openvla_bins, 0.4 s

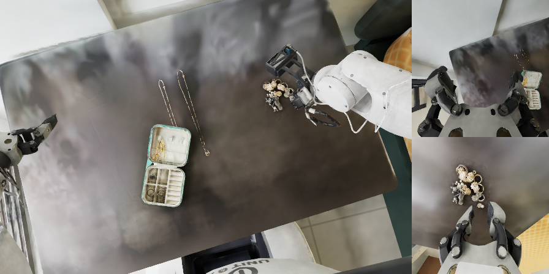R 232 -107 934, -17 -2 99, 72 -68 11, 30. L -356 -44 716, 7 -72 69, 100 6 -3, 120. Camera 931, 0 -16 -99

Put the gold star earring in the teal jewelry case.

128 129 136 128 128 128 65 128 128 128 128 128 128 255
